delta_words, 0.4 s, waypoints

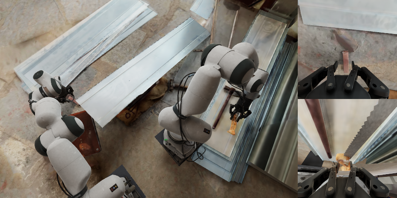R 572 1169 264, -24 72 -65, 94 0 -34, 41. L -602 1290 453, 14 99 -8, 52 -1 85, 56. Camera 1343, 0 94 33, 100 0 0

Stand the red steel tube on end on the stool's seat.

R right 10 down 31 near 3 ccw 1 close 40 L down 1 tipaway 0 open 1
